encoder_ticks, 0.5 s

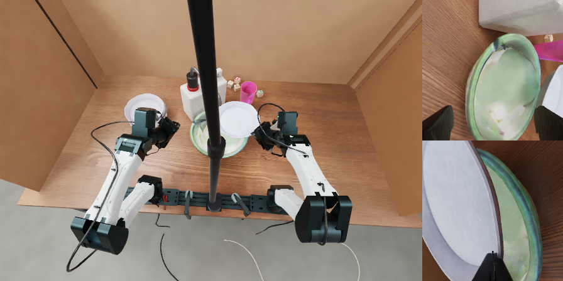R joints 5 57 37 -30 -29 57, 264 -151 166, 52 51 -69, -45 -52 -73, 3. L joints -8 41 42 -46 14 -59, 228 183 208, 65 -33 -68, 45 -56 70, 64. Camera -187 6 878, 49 3 -87, 7 -100 1
2105,2696,2471,1706,1721,2700,3,1955,2513,2527,1529,2209,1380,64

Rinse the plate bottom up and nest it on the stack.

2346,2624,2461,1788,1862,2705,0,1665,2475,2454,1692,2105,1246,64
